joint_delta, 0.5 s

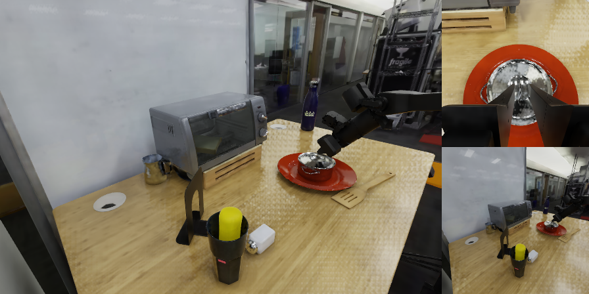R joints -24 125 111 -38 -16 -20, 535 -187 102, 65 1 -76, 2 -100 0, 19. Camera 246 482 423, 71 -57 -42, -64 -77 -3

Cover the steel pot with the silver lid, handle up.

R495473516458497494501
